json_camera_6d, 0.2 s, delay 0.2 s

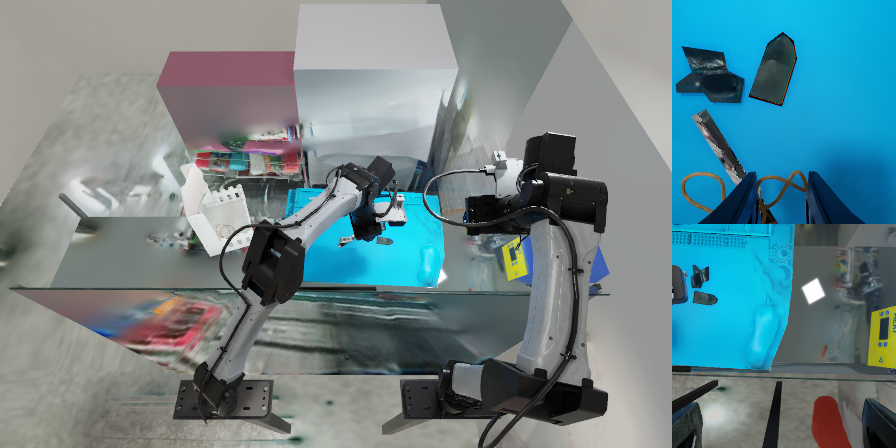R 290 -10 693, -2 8 100, 100 -3 2, 80. L 85 25 950, 19 47 86, 17 85 -50, 25. Camera 886, 0 -54 -84
{"right": {"position": [0.290, -0.010, 0.693], "rotation": [-0.027, -0.996, 0.084, 0.999, -0.026, 0.022], "gripper": 0.080}, "left": {"position": [0.085, 0.025, 0.950], "rotation": [0.966, -0.243, -0.083, 0.171, 0.849, -0.500], "gripper": 0.025}}

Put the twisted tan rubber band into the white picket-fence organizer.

{"right": {"position": [0.290, -0.010, 0.693], "rotation": [-0.029, -0.996, 0.082, 0.999, -0.027, 0.023], "gripper": 0.080}, "left": {"position": [0.026, 0.002, 0.941], "rotation": [0.977, -0.213, 0.018, 0.195, 0.853, -0.485], "gripper": 0.021}}
